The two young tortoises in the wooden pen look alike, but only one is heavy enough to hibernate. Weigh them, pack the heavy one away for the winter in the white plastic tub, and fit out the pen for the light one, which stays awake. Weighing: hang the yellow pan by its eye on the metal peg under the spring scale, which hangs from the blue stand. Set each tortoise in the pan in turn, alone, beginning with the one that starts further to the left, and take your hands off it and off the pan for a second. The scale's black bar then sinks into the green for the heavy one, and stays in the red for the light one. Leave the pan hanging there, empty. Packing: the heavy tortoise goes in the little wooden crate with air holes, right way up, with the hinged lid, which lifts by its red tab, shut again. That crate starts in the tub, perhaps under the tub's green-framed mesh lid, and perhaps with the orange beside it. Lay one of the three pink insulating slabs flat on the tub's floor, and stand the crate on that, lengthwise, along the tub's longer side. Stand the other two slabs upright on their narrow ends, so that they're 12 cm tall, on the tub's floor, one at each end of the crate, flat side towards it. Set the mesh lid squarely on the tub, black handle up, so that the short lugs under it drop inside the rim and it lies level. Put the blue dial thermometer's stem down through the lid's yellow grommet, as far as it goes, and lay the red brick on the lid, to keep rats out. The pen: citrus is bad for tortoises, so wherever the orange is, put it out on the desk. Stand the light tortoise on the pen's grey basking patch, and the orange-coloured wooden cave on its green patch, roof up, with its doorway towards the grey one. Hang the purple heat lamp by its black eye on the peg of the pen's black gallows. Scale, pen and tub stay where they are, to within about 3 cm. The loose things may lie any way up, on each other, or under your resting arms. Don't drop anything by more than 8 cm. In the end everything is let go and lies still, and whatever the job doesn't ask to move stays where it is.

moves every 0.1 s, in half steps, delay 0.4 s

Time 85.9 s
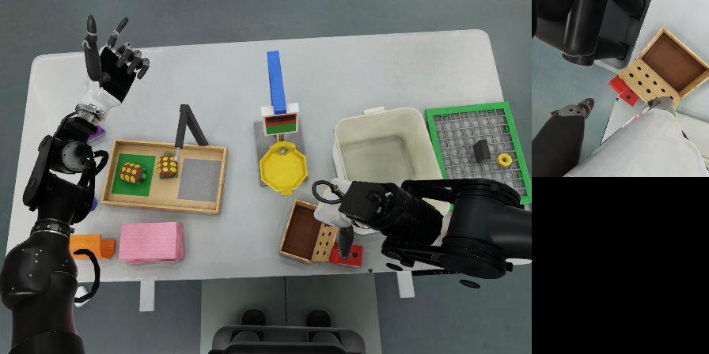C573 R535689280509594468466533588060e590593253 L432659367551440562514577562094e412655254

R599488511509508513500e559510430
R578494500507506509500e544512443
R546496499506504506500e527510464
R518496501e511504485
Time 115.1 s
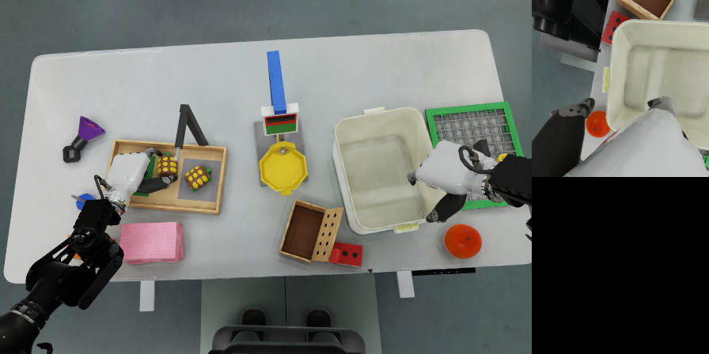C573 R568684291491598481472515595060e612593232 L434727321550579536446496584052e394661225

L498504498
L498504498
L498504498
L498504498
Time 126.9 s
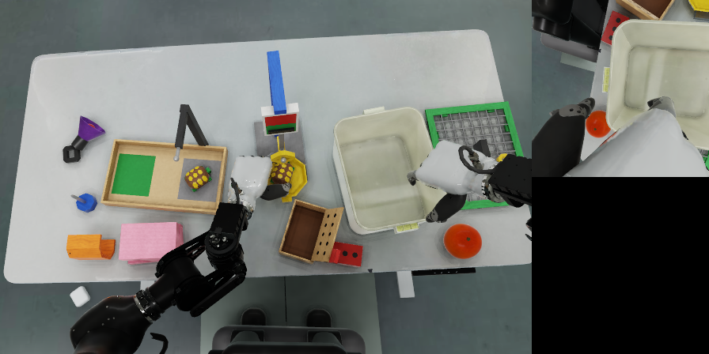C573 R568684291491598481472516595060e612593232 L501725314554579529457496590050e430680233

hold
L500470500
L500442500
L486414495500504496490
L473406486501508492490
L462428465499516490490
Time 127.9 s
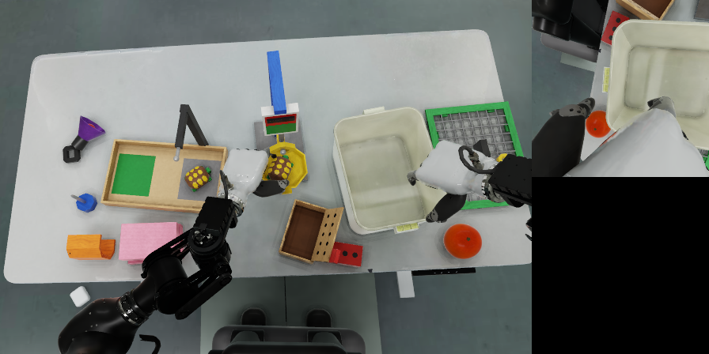C573 R568684291491598481472516595060e612593232 L498706310559577524464498593050e423680231

L527500438493526508490
L540504443493526512490
L548506449493526514490e531506520
L534498470498516506490e527508510
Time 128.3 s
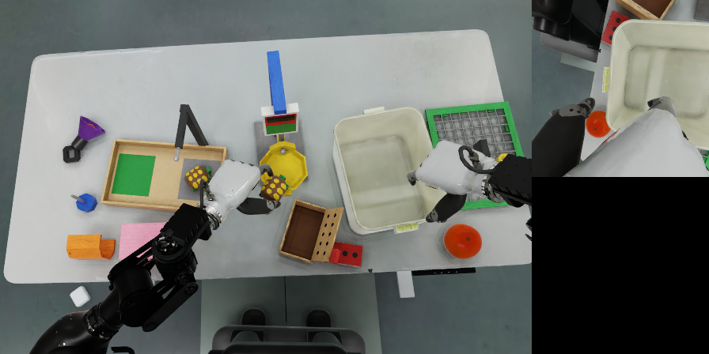C573 R568684291491598481472516595060e612593232 L497704297563577508483504598050e416678227

L530510480496510506490
L528526480491510511490
L532526480491512509490
L519510491496508504490
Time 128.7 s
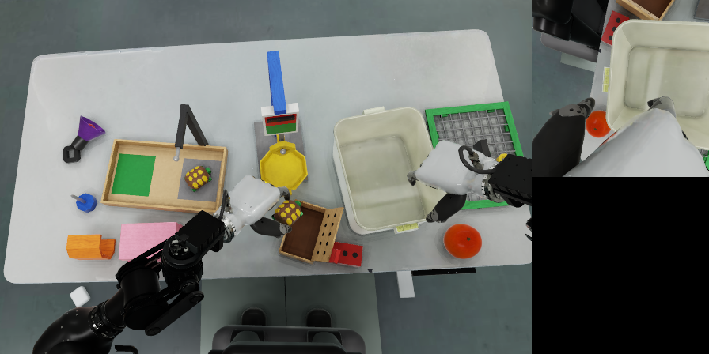C573 R568684291491598481472516595060e612593232 L504705288557582494499508600050e419678230

L510514495498504506490
L508518495498504506490
L508518495498504506490
L506514496498504506490
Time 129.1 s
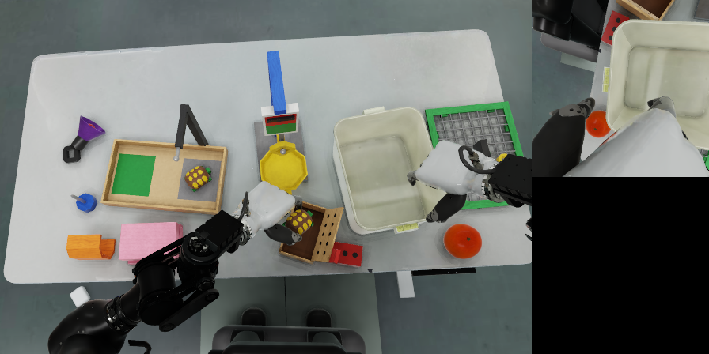C573 R568684291491598481472516595060e612593232 L509710284551585487504513599050e423679232

L506514496e501490518
L506512498498502504490e499490518
L502514500498502506490
L504512498
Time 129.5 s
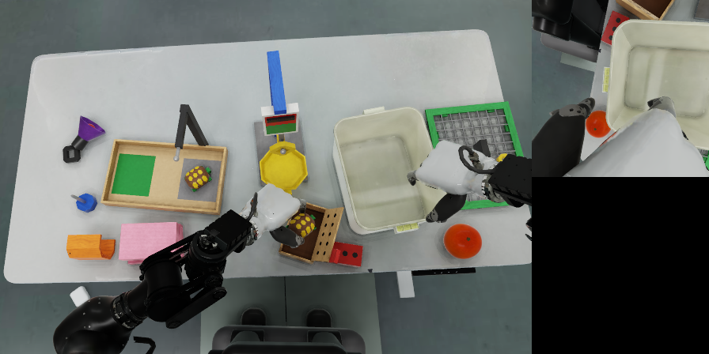C573 R568684291491598481472516595060e612593232 L510713283546587484506515599050e425679234

L504506496
hold
hold
hold
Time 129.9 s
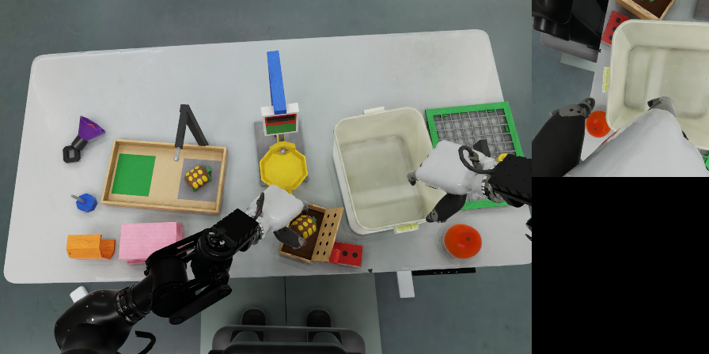C573 R568684291491598481472516595060e612593232 L511716283544588482507516598050e425678236

hold
L502512500500496502490
L502522500500492502490
L500524496498492500490
L500518496
L500516498
L500516498
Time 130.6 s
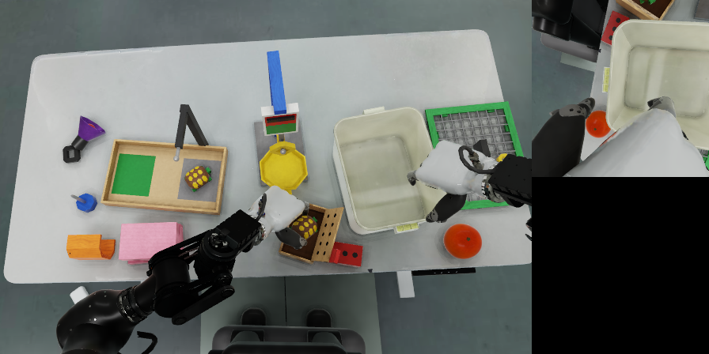C573 R568684291491598481472516595060e612593232 L511718283544588484504516599050e426678236

L498518498
L498518498
L496512500500500500525
L498504500500500500525
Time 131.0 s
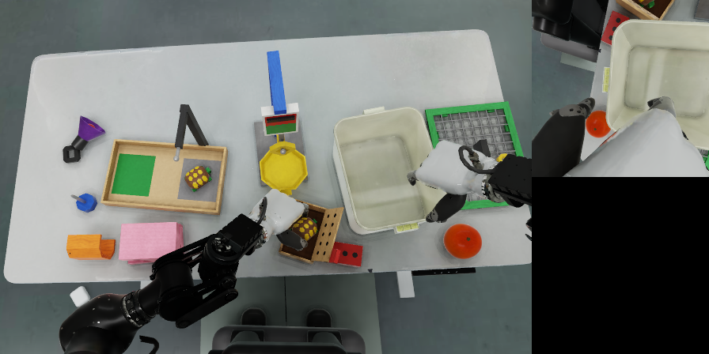C573 R568684291491598481472516595060e612593232 L512721283545588484502516599050e426679235

L498502500500498502516
hold
hold
hold
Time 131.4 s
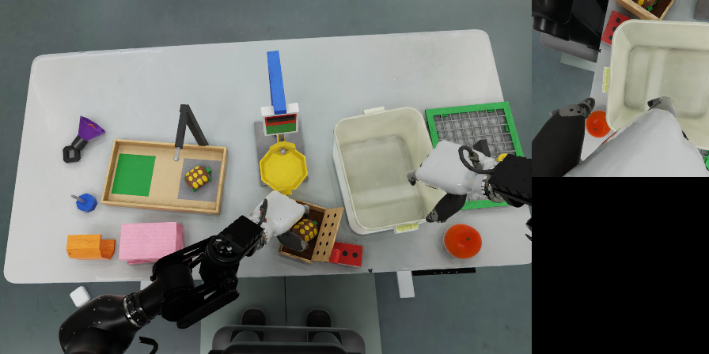C573 R568684291491598481472516595060e612593232 L512723283545588484503516599067e426679234

hold
hold
hold
hold
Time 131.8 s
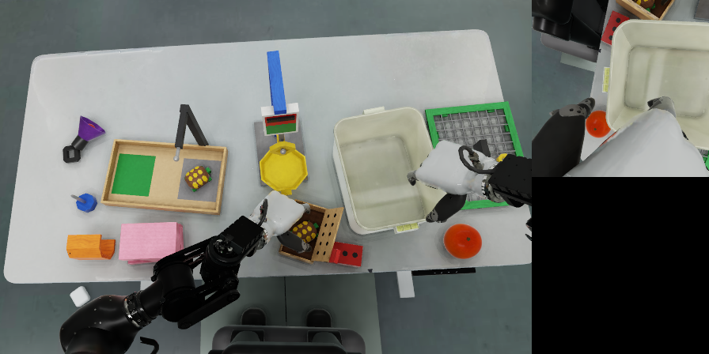C573 R568684291491598481472516595060e612593232 L511723283544588485502516599069e426679235

hold
L488476505
L477454510500502500500
L477440512510514499496
L483438507518524499500
L488444501520528501493
L494452498520530503494
L502462494520532505492
L509468493520532505495
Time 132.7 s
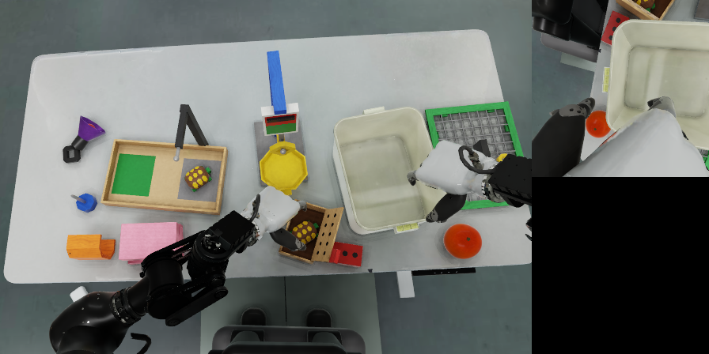C573 R568684291491598481472516595060e612593232 L508713283544589484511512599068e422676237

L515472487519530507493
L517474485519530507495e489452545
L519474483520532505492e491448545
L515474487522530506495
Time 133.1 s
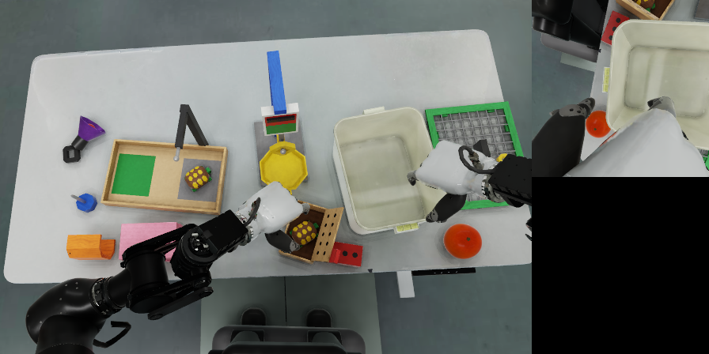C573 R568684291491598481472516595060e612593232 L509705281538591487533500594057e416669243

L521474486522530506500
L527476484520532505500
L539480487518532505500
L545484487516532505500
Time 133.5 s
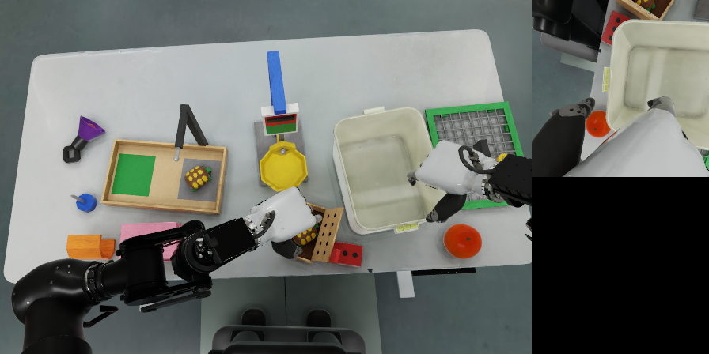C573 R568684291491598481472516595060e612593232 L512700277532594492553489584046e416661251

L531488492510520505500e526464534
L526496500510518505500e526462532
L530502504512520507500
L530504502512520507500
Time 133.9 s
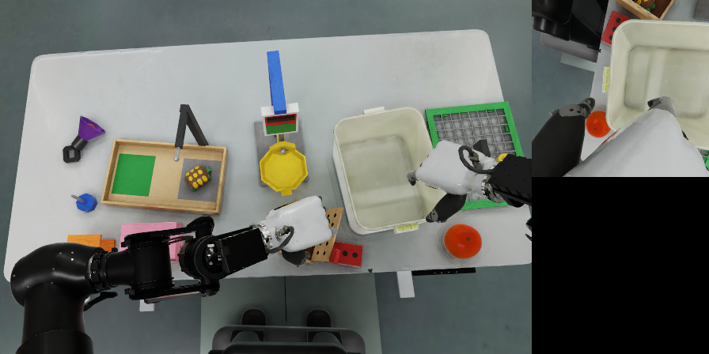C573 R568684291491598481472516595060e612593232 L519697274527596497571483569046e419655257

L520500499506512502500
L510506503506508502500
L506512506508508503500e509470515
L504514506508510503500e509466517
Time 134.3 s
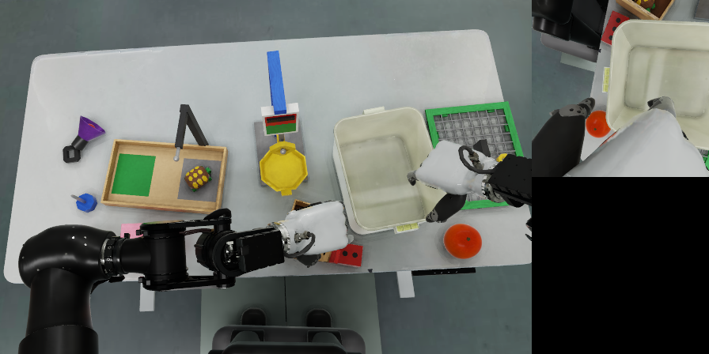C573 R568684291491598481472516595060e612593232 L524697273523597500580482558046e424649262

L501512510508508505500
L501512510508508505500
L506512506508510503500
L504506504506506500500e509476509
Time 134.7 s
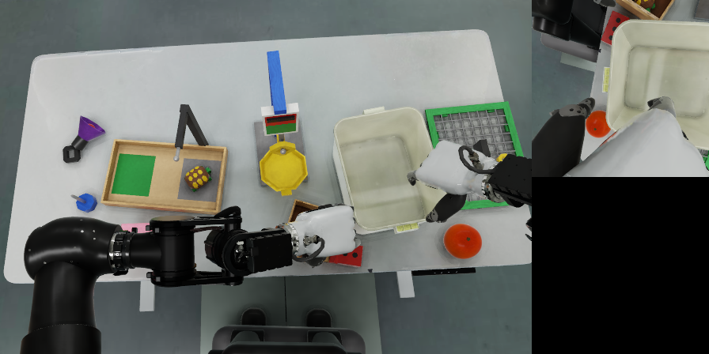C573 R568684291491598481472516595060e612593232 L526699273522598502583481552046e427646264

Le505478508
L500498504
hold
hold
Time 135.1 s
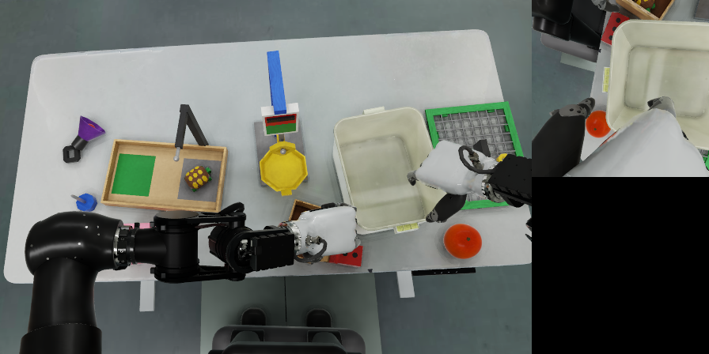C573 R568684291491598481472516595060e612593232 L527702274520598505586480547046e428643266

hold
L494516504
L488532505
L482544505
L482544505e498494502
L469520508496500496500e478480500
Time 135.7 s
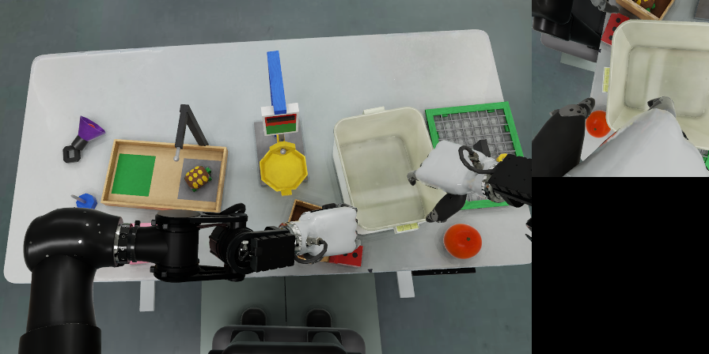C573 R568684291491598481472516595060e612593232 L527702275520598506586479546046e428642266

L457494517497500492500
L448490522497498488500
L444498520495498486500
L447508514493498485500
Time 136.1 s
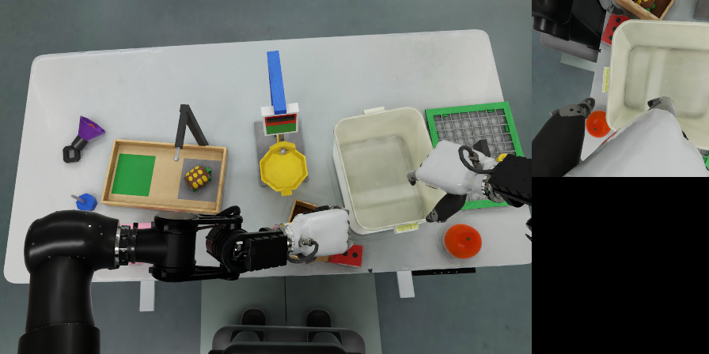C573 R568684291491598481472516595060e612593232 L523709276522597505586479546046e425642265

L451512514495498486500e461488483
L457516513495498486500e471488488
L463514517495498486500
L469520512493498483500
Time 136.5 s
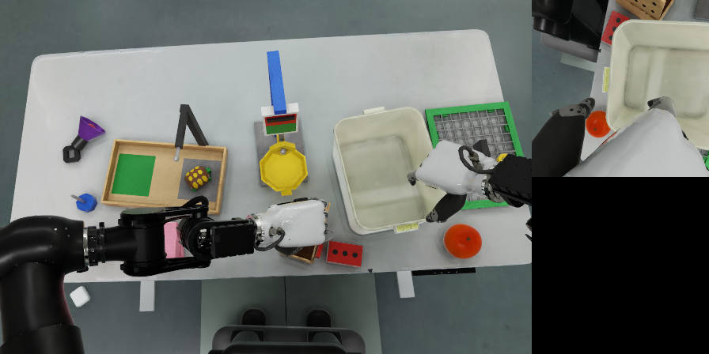C573 R568684291491598481472516595060e612593232 L513707279532595502583471547046e415639262

L473528508493498483500
L473530506493500487500
L476526504495500490500
L484516503496498494500
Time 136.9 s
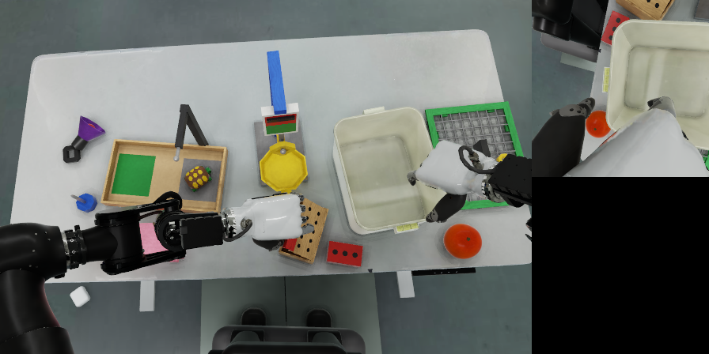C573 R568684291491598481472516595060e612593232 L507709282544590499579462548046e409640259

L484508503
L484500505
L481498507
L484498505
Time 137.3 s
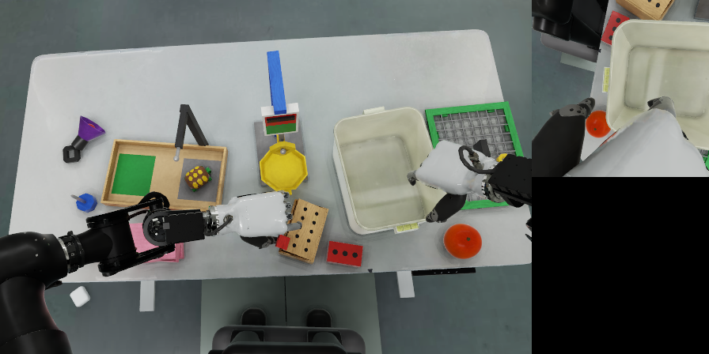C573 R568684291491598481472516595060e612593232 L503714283551586496576458549046e407644256

L486496505
L485496507
L488496505
L494498506
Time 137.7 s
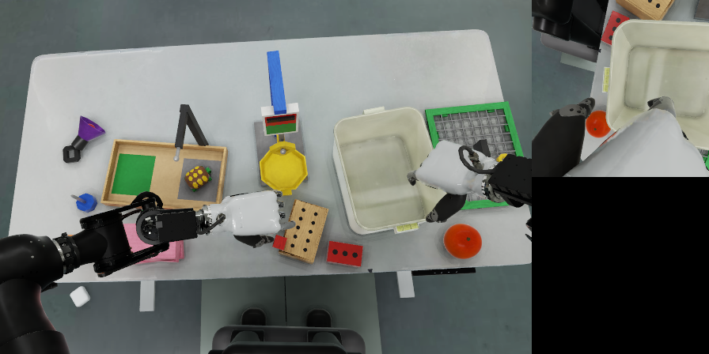C573 R568684291491598481472516595060e612593232 L499713284551586495576458550046e406643255

hold
hold
hold
hold
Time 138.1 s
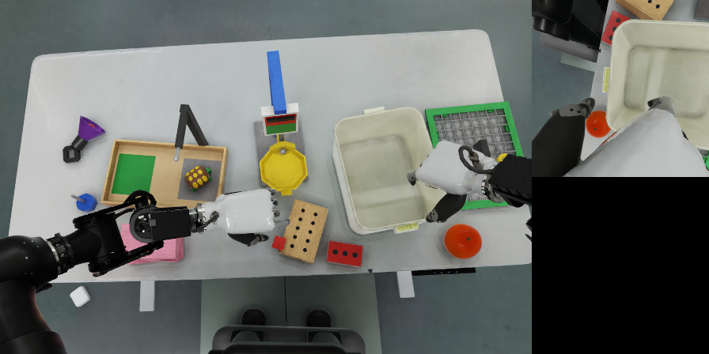C573 R568684291491598481472516595060e612593232 L497713284551586495576458550046e405642255

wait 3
L488476503
L475450506500498500500
L465444513499484492509
L463452513495472484509
L453468507491466483513
L450474502489464483511
